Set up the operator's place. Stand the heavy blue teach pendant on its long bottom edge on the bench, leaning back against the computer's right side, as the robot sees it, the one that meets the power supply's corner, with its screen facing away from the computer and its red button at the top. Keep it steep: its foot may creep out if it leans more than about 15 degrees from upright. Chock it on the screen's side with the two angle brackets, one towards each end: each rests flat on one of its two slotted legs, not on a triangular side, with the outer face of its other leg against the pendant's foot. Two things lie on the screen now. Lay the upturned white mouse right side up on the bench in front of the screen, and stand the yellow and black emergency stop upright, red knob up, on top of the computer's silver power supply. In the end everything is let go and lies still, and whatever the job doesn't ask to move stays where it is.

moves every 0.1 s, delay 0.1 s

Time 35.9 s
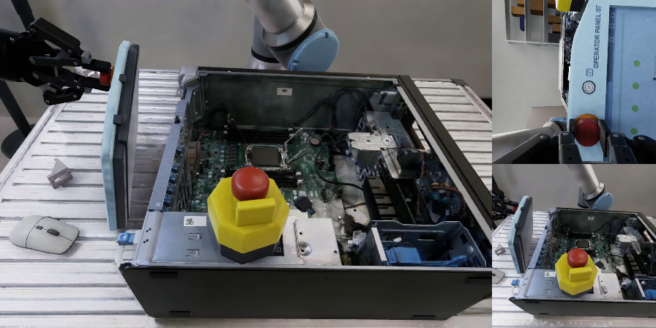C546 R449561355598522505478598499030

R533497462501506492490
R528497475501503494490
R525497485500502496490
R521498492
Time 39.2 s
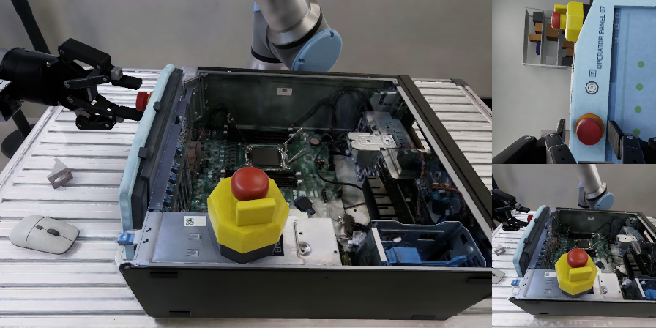C546 R463563346599515492485599496052

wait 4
R487499502
R473498503
R459487505494495501500
R449476506489489501500
R449455505477478502518
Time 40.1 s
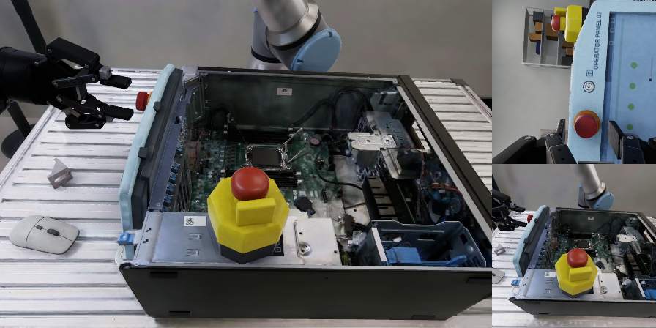C546 R456561347599515494485599493052

R452438505468468503518
R456441504460460503518
R459449503455454504518
R459480503453452504506
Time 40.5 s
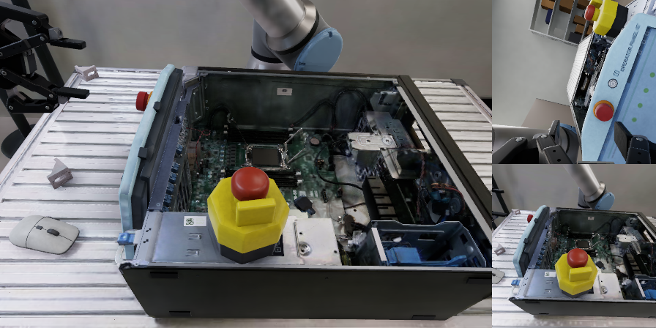C546 R443548347597519516488592463070

R458508502452450504500
R456540502451450504500
R454563501451449504500
R452579500451449504500
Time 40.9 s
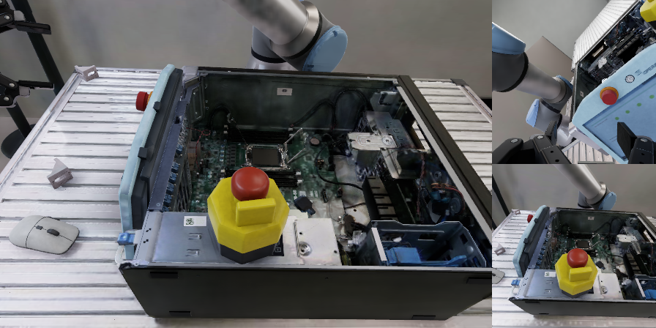C546 R432554348581537546512565425070

R452587499451449504500
R452591499452449504500
R452591498451449505500
R454588498453451505500
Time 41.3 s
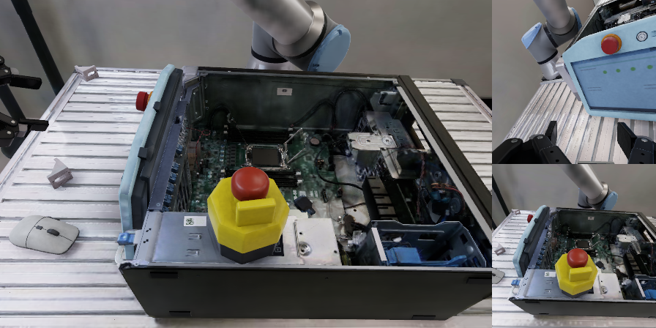C546 R420577347558560555546532417070

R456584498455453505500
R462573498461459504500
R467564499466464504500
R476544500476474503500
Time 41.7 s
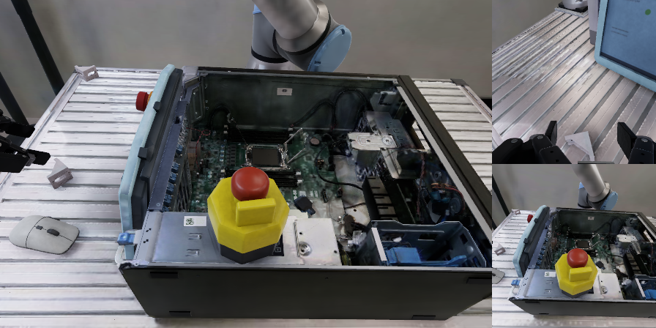C546 R411594347539578548570508429070

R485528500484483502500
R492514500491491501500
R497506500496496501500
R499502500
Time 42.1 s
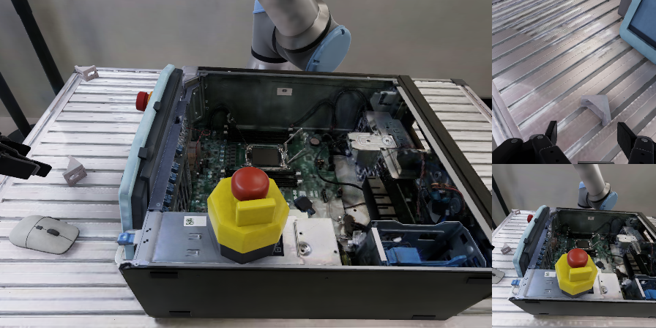C546 R407601346532585543579501439070

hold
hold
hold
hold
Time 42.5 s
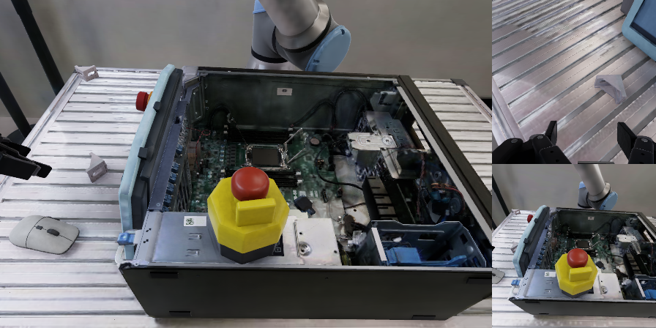C546 R407601346531585542580501440070

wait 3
R514499501505499495500
R528499502510497492500
R541499503515496488500
R550500504518495485500
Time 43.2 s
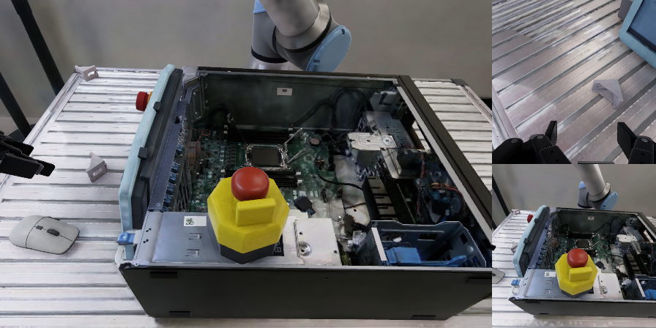C546 R413600347535580548580500441070

R540500503515496488500
R528500502511497492500
R516501501506498495500
R508501500503499498500
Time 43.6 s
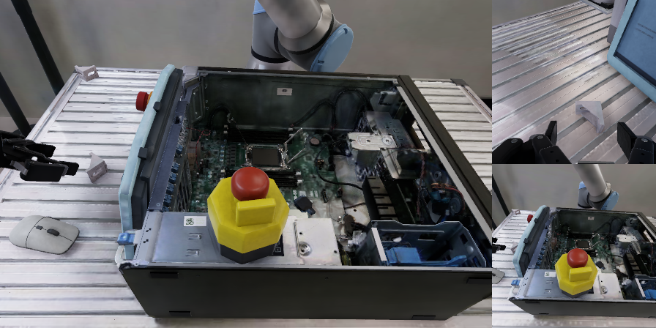C546 R421600348540572557582500443070

R504502500
R502502500
hold
hold
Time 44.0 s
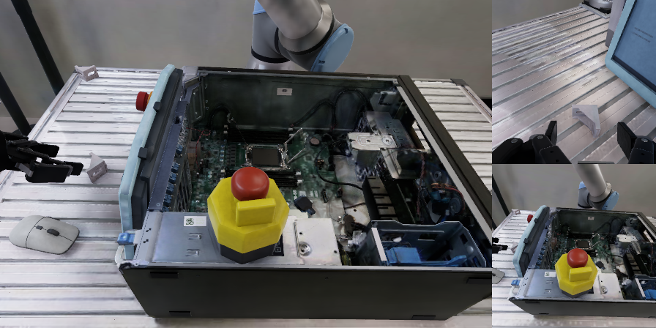C546 R422600348540571558582500443070

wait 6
R506510508
R512521517500499500500
R517528523
R519532527
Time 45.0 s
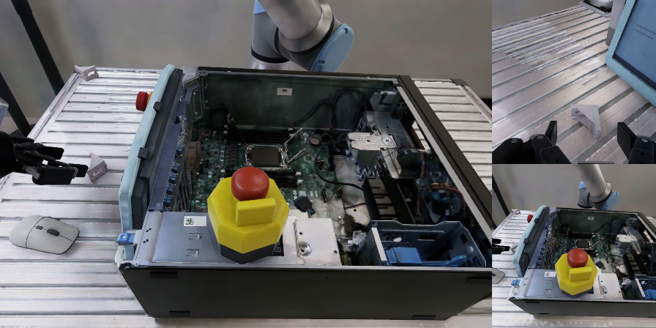C546 R423604351540571558582500443070

R517529525
R515525522
R510517516
R506510510
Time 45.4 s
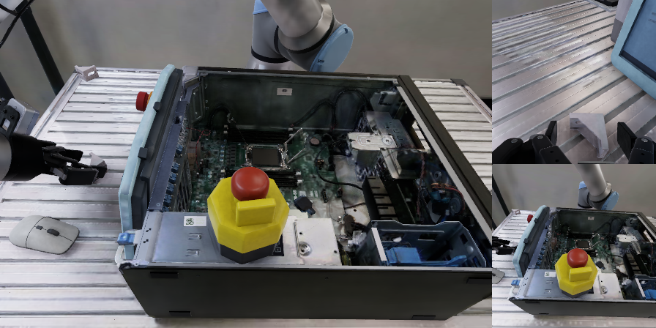C546 R427611356540571559583500444070

R503504506
R501501503
R500499501500500500460
R500498500500500500460
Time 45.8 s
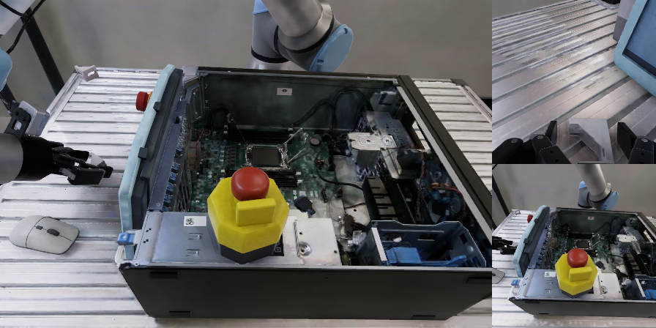C546 R428612358540571559583500444070

R500498500500500500460
hold
R500499500500500500460
R500499500500500500460
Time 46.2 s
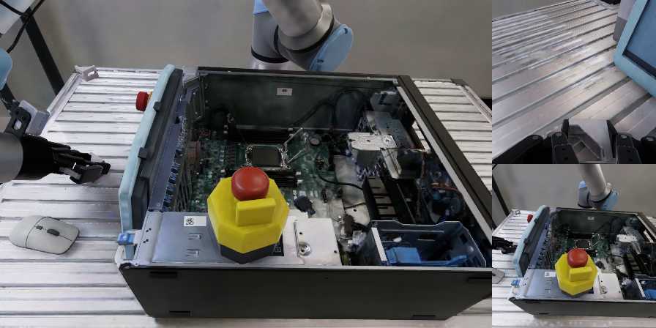C546 R428612358540571558583500444042

R500500500500500500460
R500500500500500500460
R500488500497499500490
R500476500493497501490
R503478502478491504490
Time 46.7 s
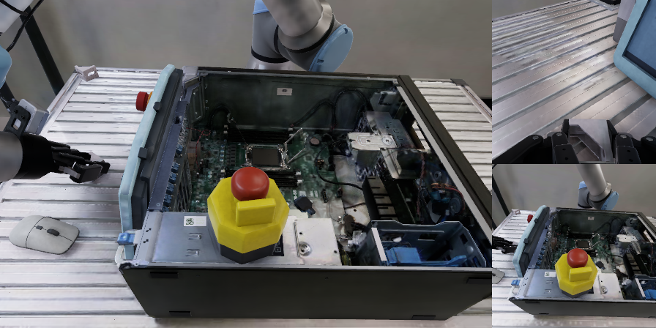C546 R428610358539571558583499444042

R505484503464485506490
R507492504452479509490
R508497504445476511490
R509499504441473512490
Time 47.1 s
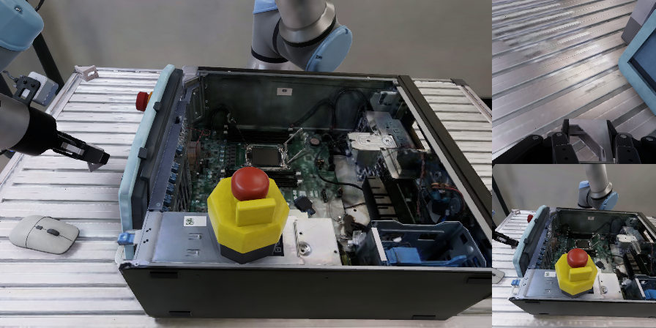C546 R429607359530588537589487457042

R510500503439473513490
R510500503438472513490
R510499503437472513490
R511498503437472514490
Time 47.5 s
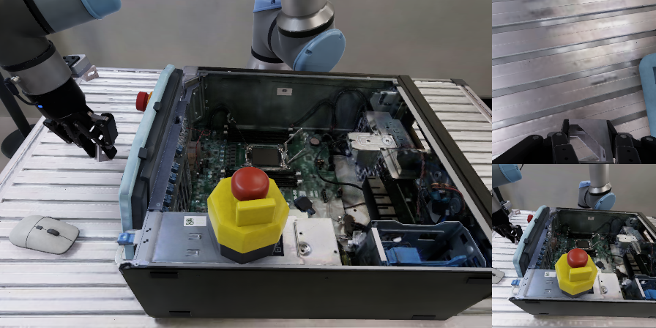C546 R432607360520598493597479487042

R511497503437473514490
R510499503442476513490
R508501502448479512490
R505506502461485510490
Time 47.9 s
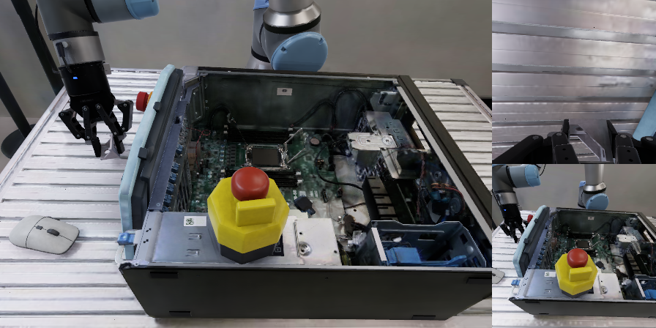C546 R435607361519582446597491520041

R504512501472489507490
R502516501483494504490
R501517500490497502490
R501514500495498501490
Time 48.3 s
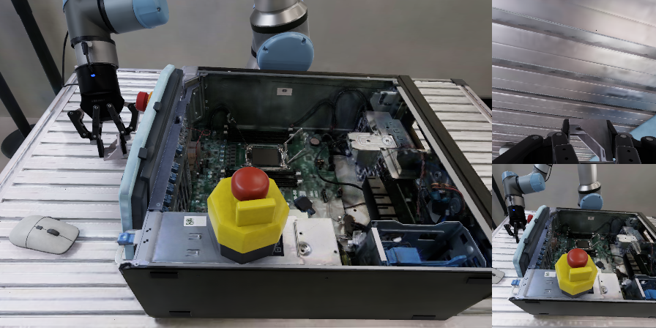C546 R435610361520572434596499528041

R501510500
R501506500
R501504500
R501502500500500500521
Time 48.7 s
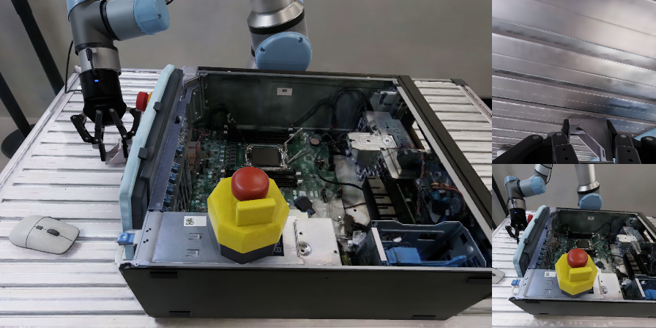C546 R435612361520571432596500529041

R501501500500500500521
R501500500500500500521
R500500500500500500521
R500500500500500500518
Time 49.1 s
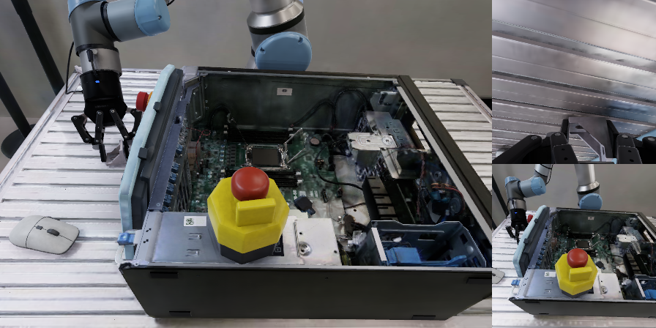C546 R435612361520571432596500529061

hold
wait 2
R499488503
R498476506
R497463508501496501500
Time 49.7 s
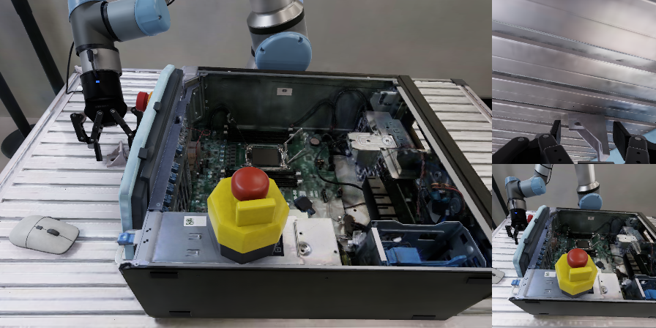C546 R435610362521571432596500529062

R496454510501491502500
R496460508503477505500
R496469505505464508500
R496480501506452511500
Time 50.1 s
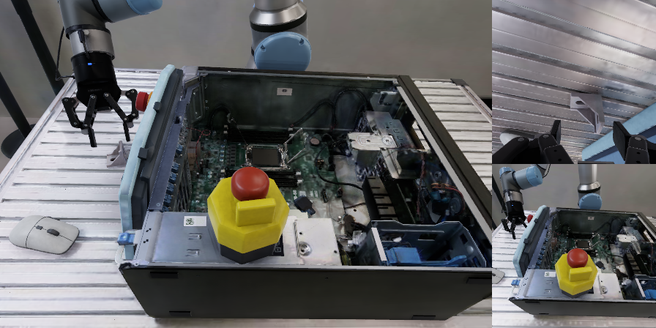C546 R434602363526572436592502539062

R496488498507443512500
R496494496507438513500
R495497495508435513500
R495498495508434514500
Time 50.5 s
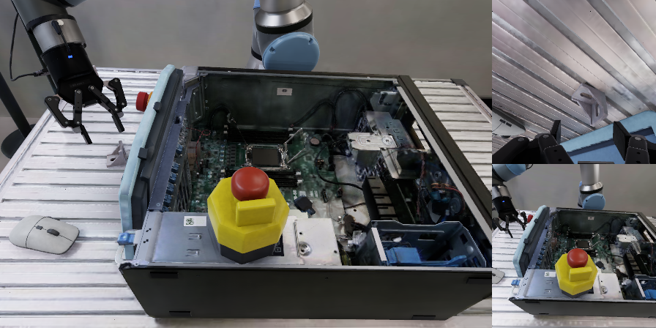C546 R433599363545580461558507581062

R494499495508433514500
R494499495508436513500
R493499495508439512500
R493499496507446511500
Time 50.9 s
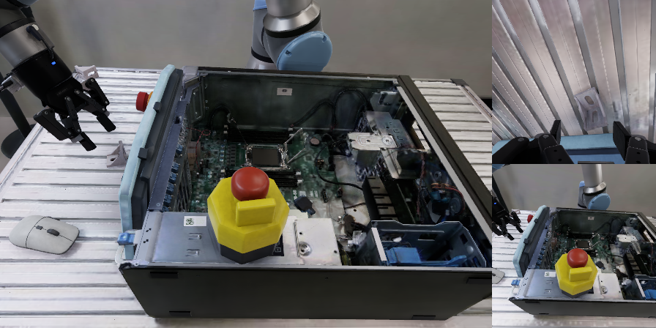C546 R432599362548587489513505599062

R494499496506453510500
R495499497504466507500
R497499498503478504500
R498499498502488502500
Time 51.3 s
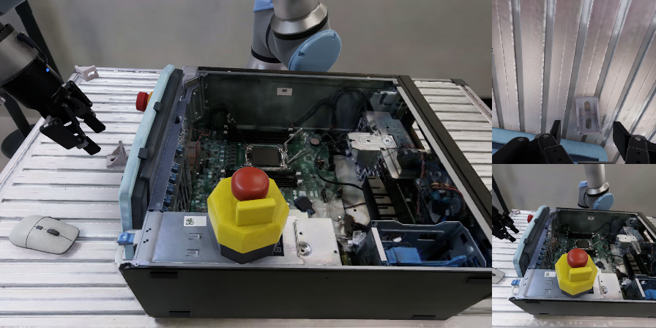C546 R431599361542590509477501597062

R499500499501494501500
hold
hold
hold
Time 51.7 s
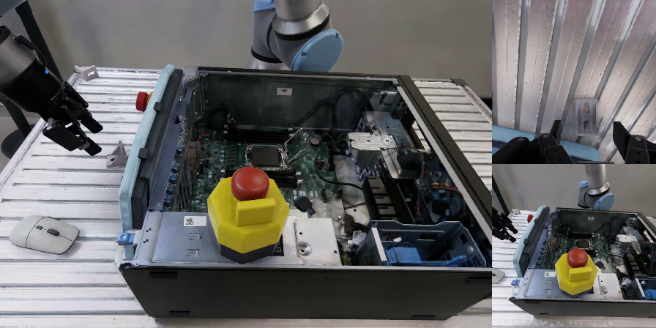C546 R431599361541590512472500596062

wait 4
R504511502
R509523505
R514532506
R516538507
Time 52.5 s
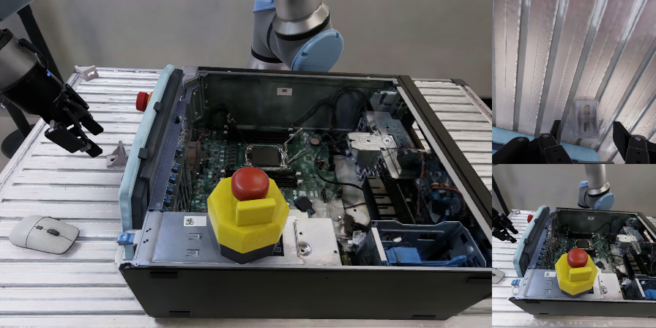C546 R432604362540591512472500596062

R515534507
R514530506
R510521504
R507513503
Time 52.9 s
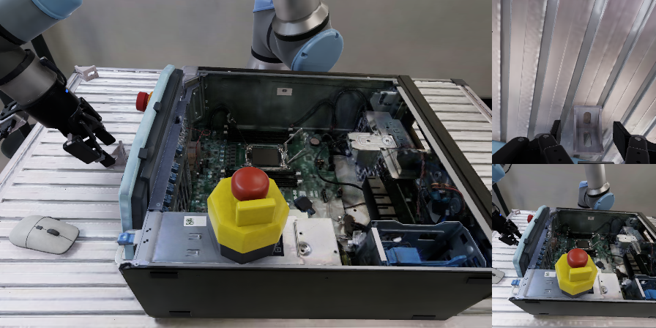C546 R435610363540591512472500596062

R504507502
R503504501
R502502501500500500460
R502501501500500500460
